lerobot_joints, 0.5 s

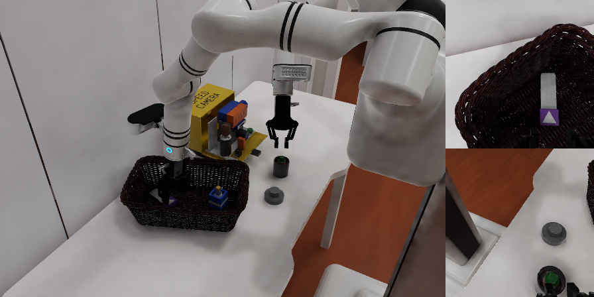R joints 61 83 17 56 -41 60 -112, 278 -93 87, -27 51 -82, 87 49 2, 21. L joints -89 -83 32 -57 23 -30 -1, 433 212 65, 15 -3 -99, -23 -97 0, 44. Camera -50 783 731, 42 -70 -58, -86 -51 0
{"right_j1.pos": 61.2, "right_j2.pos": 82.6, "right_j3.pos": 16.9, "right_j4.pos": 56.0, "right_j5.pos": -41.3, "right_j6.pos": 59.6, "right_j7.pos": -112.4, "right_grip.pos": 34, "left_j1.pos": -88.5, "left_j2.pos": -82.8, "left_j3.pos": 31.9, "left_j4.pos": -57.5, "left_j5.pos": 23.1, "left_j6.pos": -30.0, "left_j7.pos": -1.3, "left_grip.pos": 71}

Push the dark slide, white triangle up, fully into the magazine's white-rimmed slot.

{"right_j1.pos": 55.1, "right_j2.pos": 67.2, "right_j3.pos": 20.7, "right_j4.pos": 71.3, "right_j5.pos": -41.0, "right_j6.pos": 49.7, "right_j7.pos": -113.5, "right_grip.pos": 35, "left_j1.pos": -88.7, "left_j2.pos": -82.9, "left_j3.pos": 32.0, "left_j4.pos": -57.4, "left_j5.pos": 23.0, "left_j6.pos": -30.1, "left_j7.pos": -1.7, "left_grip.pos": 71}
